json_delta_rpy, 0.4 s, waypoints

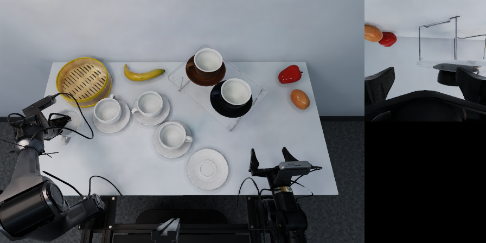R 180 -291 144, 95 2 -31, -4 100 -4, 99. L 266 455 124, 30 26 -92, -60 80 3, 7. Camera -6 -1 881, 37 0 -93, 0 -100 0

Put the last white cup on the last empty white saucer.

{"right": {"position": {"x": 0.0, "y": -0.2, "z": 0.2}, "rotation": {"roll": -0.1, "pitch": 0.0, "yaw": 0.0}}, "left": {"position": {"x": -22.0, "y": -141.3, "z": 5.6}, "rotation": {"roll": -0.6, "pitch": 0.9, "yaw": -28.5}, "grip": 0.00}}
